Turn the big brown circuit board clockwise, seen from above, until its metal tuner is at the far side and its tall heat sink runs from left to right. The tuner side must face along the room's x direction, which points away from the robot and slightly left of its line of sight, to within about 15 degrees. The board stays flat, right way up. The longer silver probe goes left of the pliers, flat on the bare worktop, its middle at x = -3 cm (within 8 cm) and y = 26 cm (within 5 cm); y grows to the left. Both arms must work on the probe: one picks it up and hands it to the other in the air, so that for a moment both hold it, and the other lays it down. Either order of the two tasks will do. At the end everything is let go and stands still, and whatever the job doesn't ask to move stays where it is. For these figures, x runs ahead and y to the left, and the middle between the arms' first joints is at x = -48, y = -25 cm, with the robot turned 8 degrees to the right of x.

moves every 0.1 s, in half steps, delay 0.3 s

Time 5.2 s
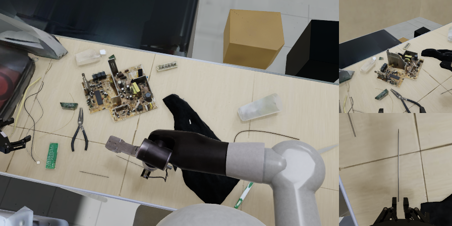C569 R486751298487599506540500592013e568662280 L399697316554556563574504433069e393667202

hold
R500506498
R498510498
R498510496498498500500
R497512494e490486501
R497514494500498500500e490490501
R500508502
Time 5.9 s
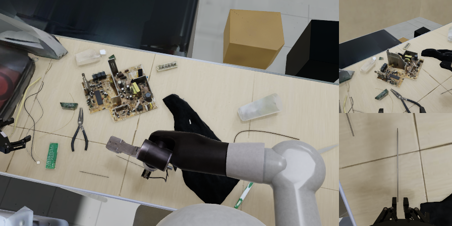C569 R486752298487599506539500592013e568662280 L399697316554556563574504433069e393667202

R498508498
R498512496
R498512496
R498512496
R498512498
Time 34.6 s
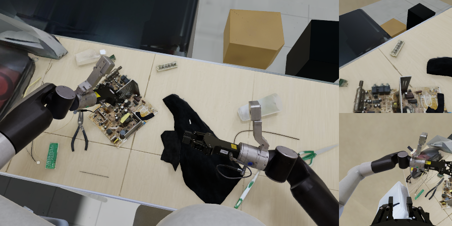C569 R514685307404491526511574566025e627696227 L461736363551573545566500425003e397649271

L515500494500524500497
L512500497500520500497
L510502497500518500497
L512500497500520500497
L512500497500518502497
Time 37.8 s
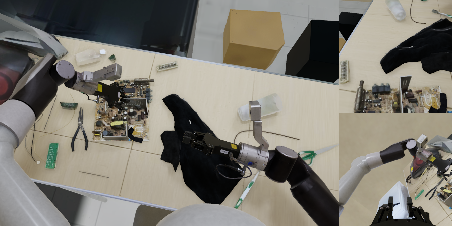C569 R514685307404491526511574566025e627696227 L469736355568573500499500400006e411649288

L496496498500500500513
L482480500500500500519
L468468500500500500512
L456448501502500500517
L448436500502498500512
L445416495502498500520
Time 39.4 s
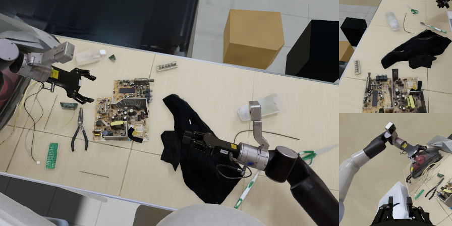C569 R514685307404491526511574566025e627696227 L446701349568573500500500400068e401634273

hold
hold
hold
hold
hold
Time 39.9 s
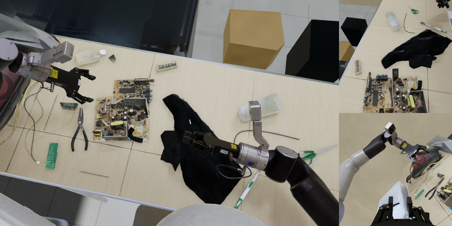C569 R514685307404491526511574566025e627696227 L446701349568573500500500400068e401634273

hold
hold
hold
hold
hold
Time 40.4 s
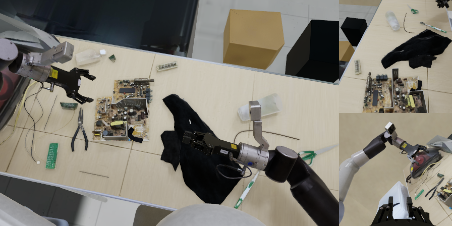C569 R514685307404491526511574566025e627696227 L446701349568573500500500400068e401634272

hold
hold
hold
hold
hold
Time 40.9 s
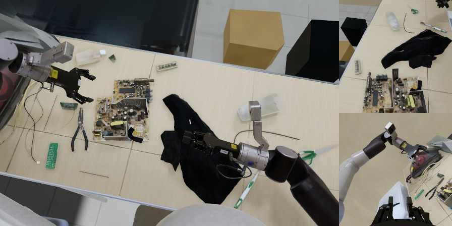C569 R514685307404491526511574566025e627696227 L446701349568573500500500400068e401634272

done
